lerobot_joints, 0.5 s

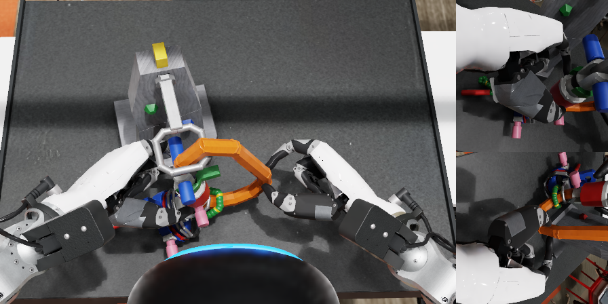R joints -24 -57 53 5 30 -18 -10, 310 -57 114, 12 93 -34, 99 -11 5, 17, tips 5 86 180, -5 120 178, -14 82 116, -32 84 115, -51 89 116. L joints -22 66 -43 -13 -26 -1 2, 289 41 134, 0 -91 -42, -100 3 -7, 45, tips -3 -67 185, -12 -129 180, -21 -81 116, -38 -83 114, -56 -87 113. Camera 2 17 861, 42 -3 -91, -1 -100 3
{"right_j1.pos": -23.9, "right_j2.pos": -57.3, "right_j3.pos": 53.4, "right_j4.pos": 5.3, "right_j5.pos": 29.5, "right_j6.pos": -17.8, "right_j7.pos": -9.8, "right_grip.pos": 18, "right_thumb_x.pos": 5.0, "right_thumb_y.pos": 85.5, "right_thumb_z.pos": 180.5, "right_index_x.pos": -5.3, "right_index_y.pos": 119.8, "right_index_z.pos": 178.1, "right_middle_x.pos": -14.5, "right_middle_y.pos": 81.6, "right_middle_z.pos": 116.0, "right_ring_x.pos": -32.0, "right_ring_y.pos": 83.7, "right_ring_z.pos": 115.0, "right_little_x.pos": -50.6, "right_little_y.pos": 88.6, "right_little_z.pos": 116.1, "left_j1.pos": -21.6, "left_j2.pos": 66.4, "left_j3.pos": -42.8, "left_j4.pos": -13.1, "left_j5.pos": -25.8, "left_j6.pos": -0.9, "left_j7.pos": 1.9, "left_grip.pos": 46, "left_thumb_x.pos": -3.1, "left_thumb_y.pos": -66.7, "left_thumb_z.pos": 185.2, "left_index_x.pos": -11.9, "left_index_y.pos": -129.5, "left_index_z.pos": 180.4, "left_middle_x.pos": -20.9, "left_middle_y.pos": -81.0, "left_middle_z.pos": 115.9, "left_ring_x.pos": -37.7, "left_ring_y.pos": -82.6, "left_ring_z.pos": 113.8, "left_little_x.pos": -55.7, "left_little_y.pos": -87.2, "left_little_z.pos": 112.7}

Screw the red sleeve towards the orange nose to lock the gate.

{"right_j1.pos": -23.9, "right_j2.pos": -57.3, "right_j3.pos": 53.4, "right_j4.pos": 5.3, "right_j5.pos": 29.5, "right_j6.pos": -17.8, "right_j7.pos": -9.9, "right_grip.pos": 0, "right_thumb_x.pos": 5.0, "right_thumb_y.pos": 85.5, "right_thumb_z.pos": 180.5, "right_index_x.pos": -5.3, "right_index_y.pos": 119.6, "right_index_z.pos": 178.0, "right_middle_x.pos": -14.4, "right_middle_y.pos": 81.7, "right_middle_z.pos": 115.7, "right_ring_x.pos": -32.0, "right_ring_y.pos": 83.7, "right_ring_z.pos": 114.9, "right_little_x.pos": -50.6, "right_little_y.pos": 88.6, "right_little_z.pos": 116.1, "left_j1.pos": -19.8, "left_j2.pos": 66.7, "left_j3.pos": -42.3, "left_j4.pos": -17.6, "left_j5.pos": -26.8, "left_j6.pos": 2.8, "left_j7.pos": 7.3, "left_grip.pos": 57, "left_thumb_x.pos": -3.1, "left_thumb_y.pos": -65.8, "left_thumb_z.pos": 185.3, "left_index_x.pos": -11.9, "left_index_y.pos": -129.5, "left_index_z.pos": 180.4, "left_middle_x.pos": -20.9, "left_middle_y.pos": -81.1, "left_middle_z.pos": 115.9, "left_ring_x.pos": -37.7, "left_ring_y.pos": -82.6, "left_ring_z.pos": 113.7, "left_little_x.pos": -55.7, "left_little_y.pos": -87.2, "left_little_z.pos": 112.7}
